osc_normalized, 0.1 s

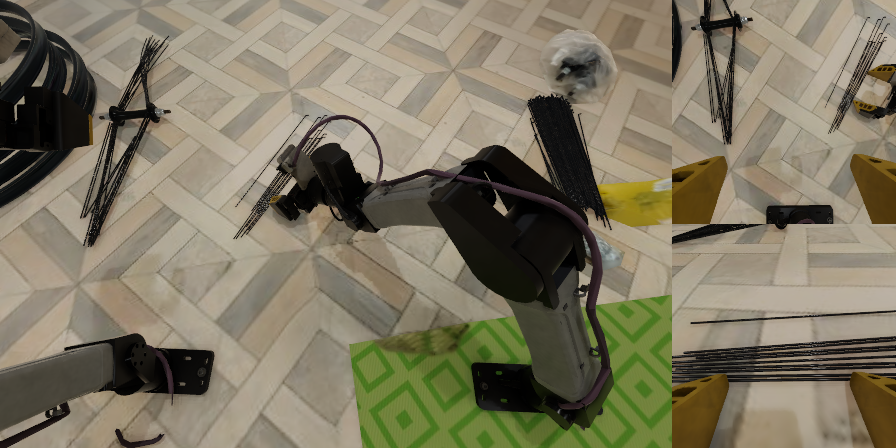R 389 131 12, 42 78 -47, 88 -48 0, 94. L 275 371 296, 45 -1 -89, 1 -100 2, 94. Camera 53 1 553, 40 3 -91, 4 -100 -1

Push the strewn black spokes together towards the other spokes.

[0.009, -0.008, -0.006, -0.002, -0.001, -0.007, -1.00, 0.018, -0.028, -0.058, 0.004, -0.004, -0.022, -0.12]
